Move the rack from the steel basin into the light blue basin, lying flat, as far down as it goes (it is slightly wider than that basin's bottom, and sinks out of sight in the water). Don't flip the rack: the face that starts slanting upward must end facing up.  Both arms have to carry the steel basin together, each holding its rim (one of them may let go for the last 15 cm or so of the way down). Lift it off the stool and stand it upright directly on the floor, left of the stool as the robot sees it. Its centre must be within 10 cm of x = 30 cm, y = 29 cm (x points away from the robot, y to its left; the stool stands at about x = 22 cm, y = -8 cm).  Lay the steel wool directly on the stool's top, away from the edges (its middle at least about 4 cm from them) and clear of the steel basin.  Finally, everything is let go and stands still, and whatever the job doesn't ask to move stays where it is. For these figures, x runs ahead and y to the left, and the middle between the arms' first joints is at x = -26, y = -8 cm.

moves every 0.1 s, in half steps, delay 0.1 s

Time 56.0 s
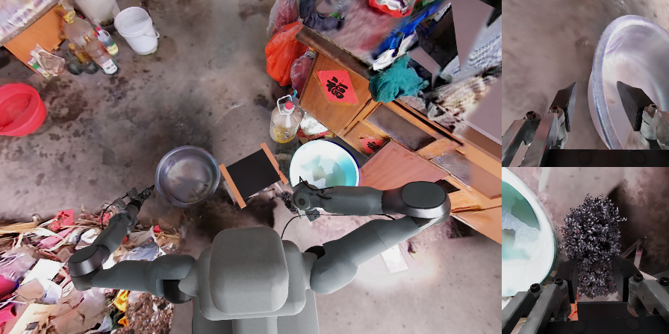C572 R540803308491599513414499448034e618676283 L354855340513565575584453526045e360731236

R461454558504502500490
R451472559504504500490
R457486548
R455494544
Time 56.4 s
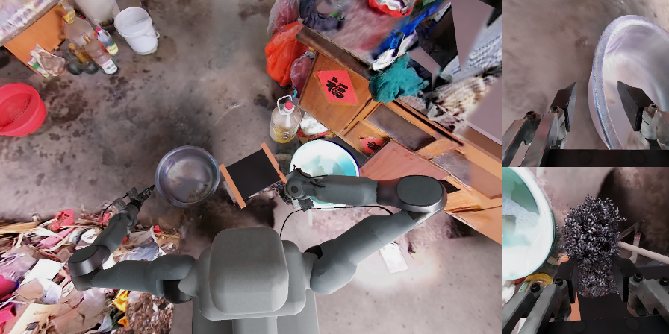C572 R533795318492599515413500450034e611669288 L354855340513565575584453526045e360731236

R445500545500502500490e435480554
R437500550e429484558
R462500536
R460500536502502502490
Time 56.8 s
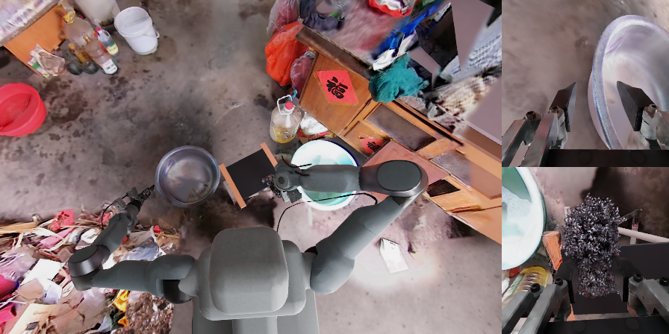C572 R523795326492599515413501451034e599666298 L354855340513565575584453526045e360731236

R448502539500504500490
R437500550
R460498538
R460500536502502502490
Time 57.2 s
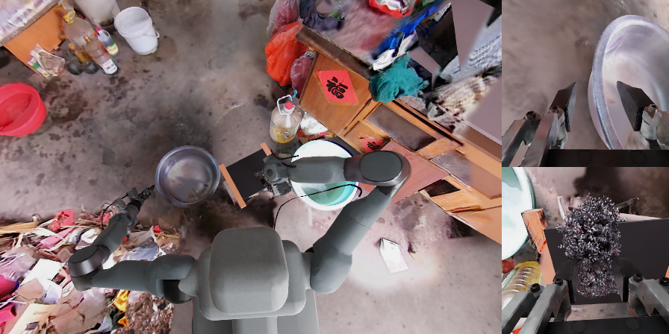C572 R514795332493599515412501452034e589665305 L354855340513565575584453526045e360731236

R448502539502504502490
R437502548
R460500536
R464512532
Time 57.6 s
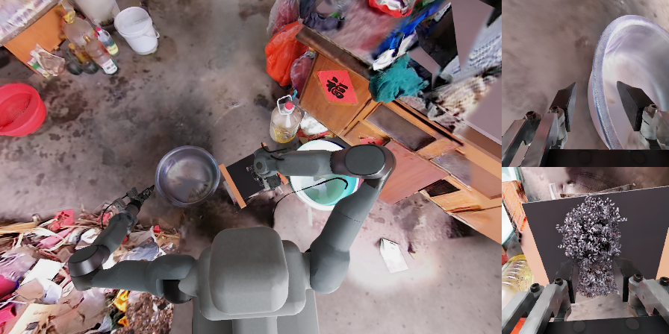C572 R504795339492598516411500454034e580667310 L354855340513565575584453526045e360731236

R454526535500502500490
R464548526
R483560515
R498554502e499550524
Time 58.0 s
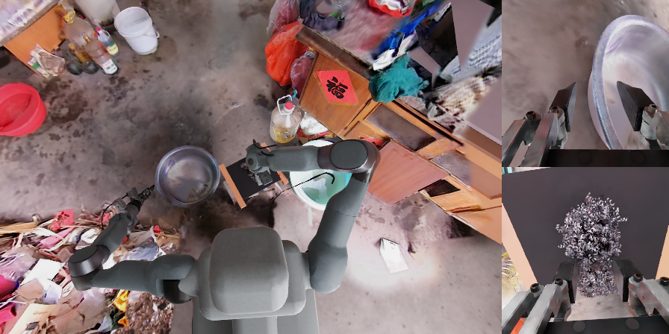C572 R498802345492598516411501455034e573671315 L354855340513565575584453526045e360731236

R498538500e503542516
R496520502
R496510504
R496502504500502500540
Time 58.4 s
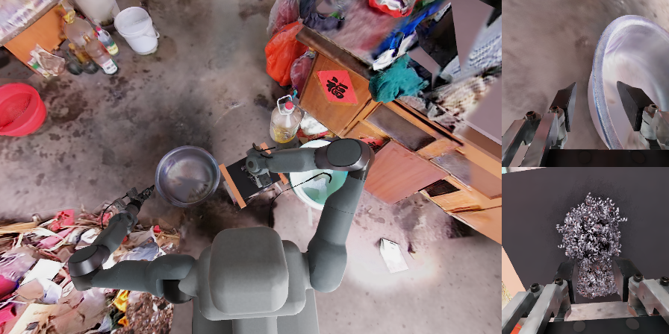C572 R498809344493599515411501455034e573677318 L354855340513565575584453526045e360731236

R498500504500502500540
R496500504500500500540
R496500504500500502527
R496500502500500502514
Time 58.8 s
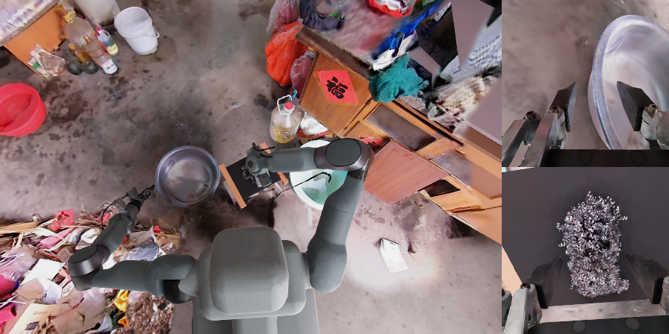C572 R498809344493599515411501455075e573678318 L354855340513565575584453526045e360731236

R498500500500500500506
hold
hold
hold
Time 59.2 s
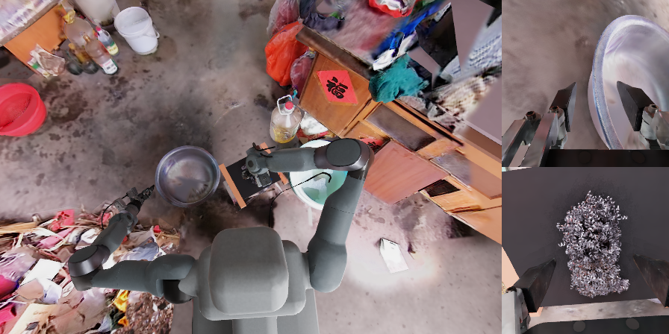C572 R498809344493599515411501455084e573677318 L354855340513565575584453526045e360731236

hold
R496464502
R498430502
R496408506e530458472
R498410504e530462470
R496448502
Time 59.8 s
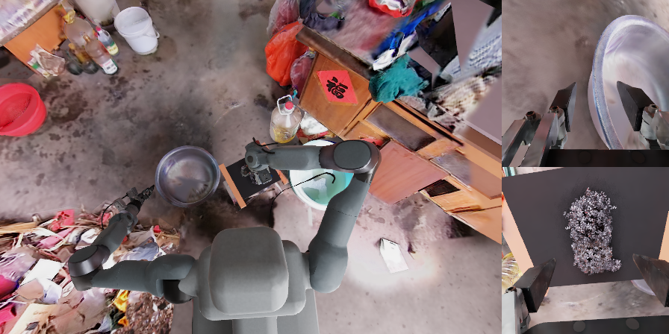C572 R498796344494599515410501456084e576672315 L354855340513565575584453526045e360731236

R498482504
hold
hold
hold
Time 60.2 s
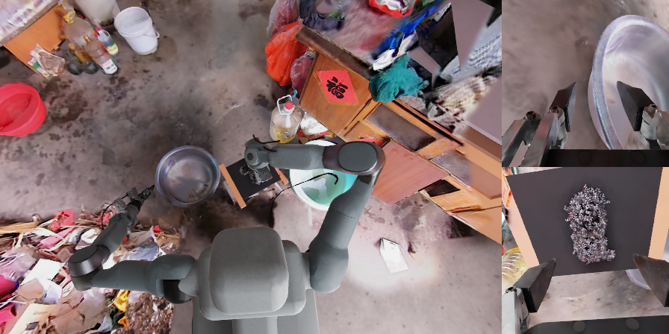C572 R497791345493599515411500455084e577669313 L354855340513565575584453526045e360731236

hold
hold
hold
hold
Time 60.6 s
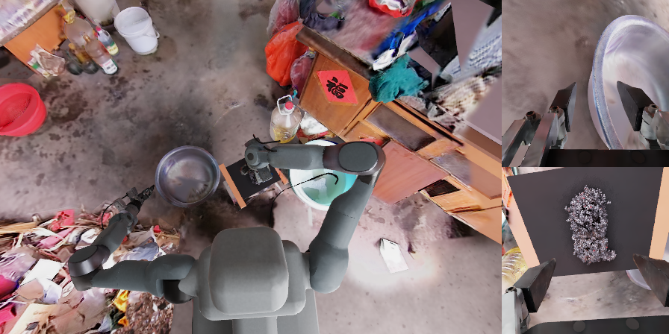C572 R497791345493599515411500455084e577669313 L354855340513565575584453526045e360731236

hold
hold
hold
hold
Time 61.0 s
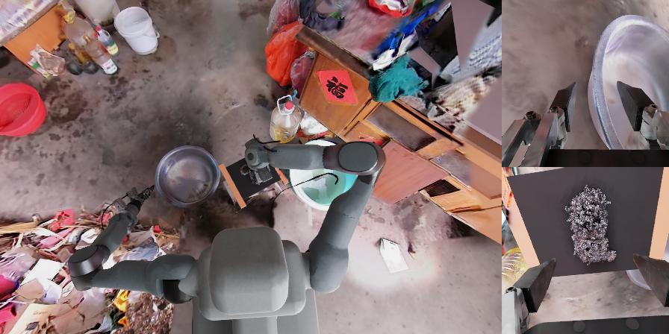C572 R497791345493599515411500455084e577669313 L354855340513565575584453526045e360731236

hold
hold
hold
hold
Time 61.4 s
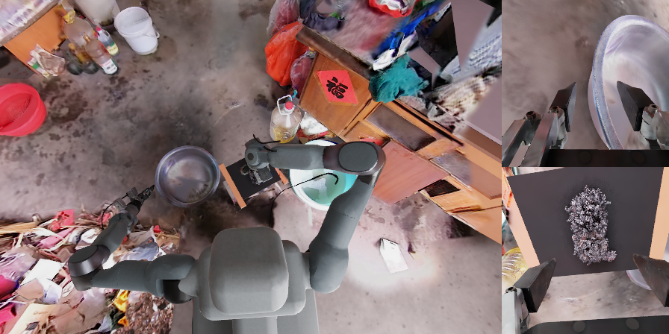C572 R497791345493599515411500455084e577669313 L354855340513565575584453526045e360731236

done
